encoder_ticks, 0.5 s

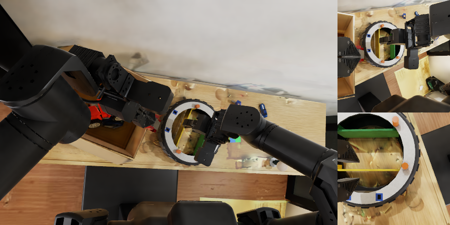R joints 23 -169 -20 -128 -36 -16 34, 316 -111 144, 0 -1 -100, 33 94 -1, 30. L joints 6 137 29 -111 85 10 -77, 314 113 419, -20 -54 -82, -94 34 0, 0. Camera 277 230 1019, 9 -27 -96, 8 -96 28
2314,123,1825,595,1640,1864,2439,30,2116,3610,2380,788,3013,2166,1170,0

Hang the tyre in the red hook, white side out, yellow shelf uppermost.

2364,123,1820,588,1659,1905,2410,30,2116,3610,2380,788,3013,2166,1170,0
